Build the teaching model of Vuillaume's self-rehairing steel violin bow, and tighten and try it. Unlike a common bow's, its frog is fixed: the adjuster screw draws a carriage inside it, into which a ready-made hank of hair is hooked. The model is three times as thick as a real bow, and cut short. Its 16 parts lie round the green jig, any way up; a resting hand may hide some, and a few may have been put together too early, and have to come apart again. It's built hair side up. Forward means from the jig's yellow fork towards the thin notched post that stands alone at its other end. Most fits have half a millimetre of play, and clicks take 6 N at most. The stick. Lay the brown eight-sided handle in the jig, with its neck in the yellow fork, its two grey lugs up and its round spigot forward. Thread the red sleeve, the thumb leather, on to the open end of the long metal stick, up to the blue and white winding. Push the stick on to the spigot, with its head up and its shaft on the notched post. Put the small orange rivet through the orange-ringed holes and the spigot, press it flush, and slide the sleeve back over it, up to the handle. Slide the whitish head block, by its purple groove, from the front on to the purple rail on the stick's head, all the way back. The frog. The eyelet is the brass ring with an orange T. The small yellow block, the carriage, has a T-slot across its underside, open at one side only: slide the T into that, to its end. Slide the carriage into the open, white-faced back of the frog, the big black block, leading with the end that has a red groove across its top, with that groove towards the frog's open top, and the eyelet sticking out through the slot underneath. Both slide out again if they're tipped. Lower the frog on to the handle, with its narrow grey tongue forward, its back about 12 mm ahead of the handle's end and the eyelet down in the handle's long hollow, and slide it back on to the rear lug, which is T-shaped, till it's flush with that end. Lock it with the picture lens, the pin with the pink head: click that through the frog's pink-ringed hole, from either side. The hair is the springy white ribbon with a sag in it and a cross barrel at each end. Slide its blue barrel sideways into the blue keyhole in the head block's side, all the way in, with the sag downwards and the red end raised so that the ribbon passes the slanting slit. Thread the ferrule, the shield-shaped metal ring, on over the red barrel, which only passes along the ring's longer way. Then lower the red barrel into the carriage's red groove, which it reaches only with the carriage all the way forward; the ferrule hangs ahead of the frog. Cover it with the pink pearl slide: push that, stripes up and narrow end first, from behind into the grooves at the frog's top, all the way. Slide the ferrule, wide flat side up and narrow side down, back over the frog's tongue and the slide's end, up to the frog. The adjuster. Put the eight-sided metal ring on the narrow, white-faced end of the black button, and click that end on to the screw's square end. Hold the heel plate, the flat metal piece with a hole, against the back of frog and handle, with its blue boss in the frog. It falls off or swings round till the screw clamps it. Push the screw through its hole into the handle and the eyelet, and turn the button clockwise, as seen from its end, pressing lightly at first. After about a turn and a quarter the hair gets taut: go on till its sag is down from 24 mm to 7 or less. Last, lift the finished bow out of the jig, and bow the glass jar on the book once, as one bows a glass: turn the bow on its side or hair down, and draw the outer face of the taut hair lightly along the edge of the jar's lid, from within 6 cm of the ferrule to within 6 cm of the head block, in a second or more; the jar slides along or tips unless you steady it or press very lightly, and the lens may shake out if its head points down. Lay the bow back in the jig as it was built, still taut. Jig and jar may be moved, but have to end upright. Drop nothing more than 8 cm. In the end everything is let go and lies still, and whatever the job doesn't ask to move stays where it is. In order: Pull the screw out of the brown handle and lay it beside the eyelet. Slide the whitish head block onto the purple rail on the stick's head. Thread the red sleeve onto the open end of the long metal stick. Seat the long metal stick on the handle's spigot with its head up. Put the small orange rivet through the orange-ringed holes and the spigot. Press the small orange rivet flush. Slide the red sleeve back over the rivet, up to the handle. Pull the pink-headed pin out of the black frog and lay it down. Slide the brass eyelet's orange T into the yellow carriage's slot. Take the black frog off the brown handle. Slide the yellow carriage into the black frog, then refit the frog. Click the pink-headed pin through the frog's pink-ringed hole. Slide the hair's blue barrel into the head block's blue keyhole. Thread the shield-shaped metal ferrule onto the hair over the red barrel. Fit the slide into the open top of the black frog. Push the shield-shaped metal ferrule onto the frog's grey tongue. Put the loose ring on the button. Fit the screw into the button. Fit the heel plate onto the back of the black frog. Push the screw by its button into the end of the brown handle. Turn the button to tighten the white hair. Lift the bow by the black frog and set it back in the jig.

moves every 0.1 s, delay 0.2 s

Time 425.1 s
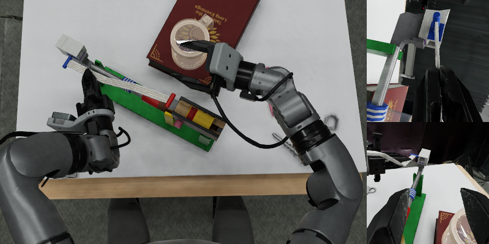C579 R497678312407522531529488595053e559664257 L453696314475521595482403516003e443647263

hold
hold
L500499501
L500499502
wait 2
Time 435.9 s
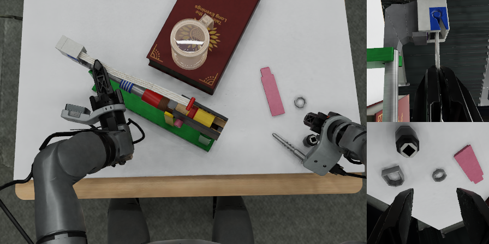C579 R571720291492593535409479537045e577654238 L456700320472497596504400498003e454660264

R525516492505495487500
R517511494503496491500
R513510495503497493500
R513510494502497493500
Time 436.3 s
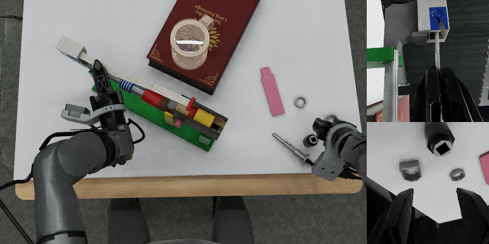C579 R578724290502591542405489529045e577655236 L456700320472497596504400498003e454660264

R514511493502497493500
R514509494501498493500
R514509493501498494500
R514509493501499493500
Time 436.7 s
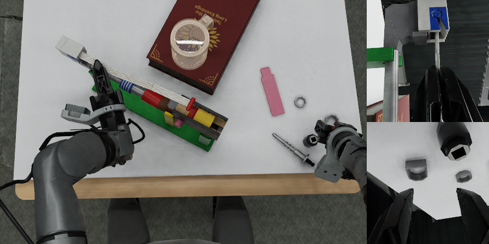C579 R579726290505589545403492525045e577657235 L456700320472497596504400498003e454660264

R514510492501499493500
R512508493500499494500
R511506493499499496500
R509505493498500497500
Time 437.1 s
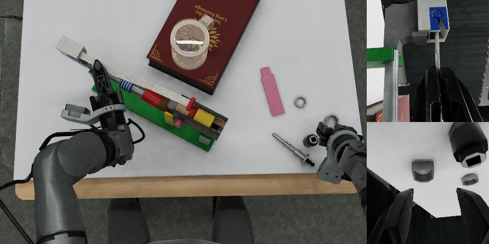C579 R582728290509587549403497522045e577658235 L456700320472497596504400498003e454660264

R507504493
R506504493
R506504494
R507504493
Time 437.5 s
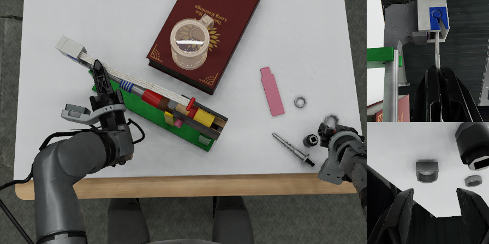C579 R582729290509587549402498522045e577658235 L456700320472497596504400498003e454660264

R507504493
R506503494
R507503494
R506504493
R506503494
R506503494
R507504493
R507503493
R507503493
R507503494
R507504493
R507504493
R507503494
R507504493
R507504493
R506503494
R506503493
R507504493
R507503493
R507503493
R507504493
R507504493
R507503493
R507503493
R507504493
R507504493
R507504493
R507503493
R507504493
R506503495
R506502495
R505502495
R505502496
R505502496
R505502496
R505502496
R504502496
R505502496
R504502496
R504502496
R505502496
R504502496
R504502496
R504502496
R504502496
R505502496
R504502496
R504501497
R503501497
